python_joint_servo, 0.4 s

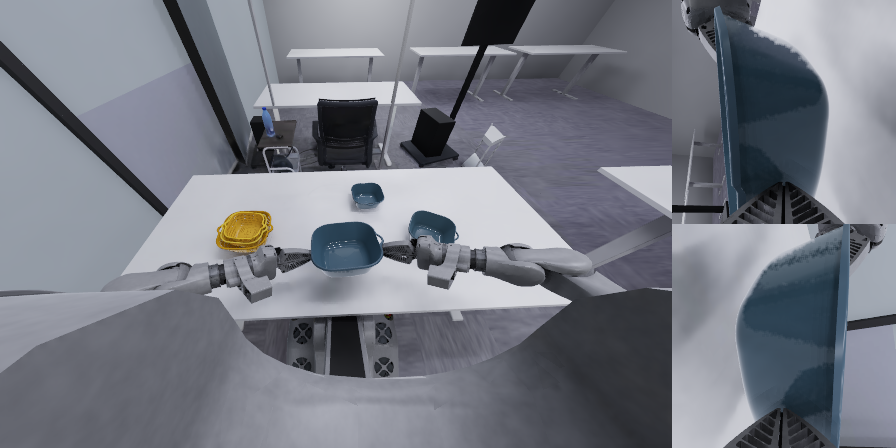R joints -100 -55 5 -103 -48 57 2, 207 -109 154, 35 87 -35, 29 25 92, 0. L joints 110 46 -13 -111 50 -53 -7, 188 104 153, 43 -83 -35, -33 22 -92, 0. Base. Head 0 51. Camera -113 25 672, 63 0 -77, 0 -100 -1
right.servo_j([-1.746, -0.960, 0.091, -1.793, -0.841, 0.987, 0.033])
right.gripper.move(0.000)
left.servo_j([1.928, 0.801, -0.232, -1.934, 0.867, -0.925, -0.120])
left.gripper.move(0.000)
base.move(0.000, 0.000, 0.000)
head.move(0.000, 0.882)

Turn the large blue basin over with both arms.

right.servo_j([-1.692, -1.208, -0.067, -1.748, -0.221, 0.986, 0.320])
left.servo_j([1.863, 1.078, -0.116, -1.834, 0.253, -0.940, -0.377])
head.move(0.000, 0.881)
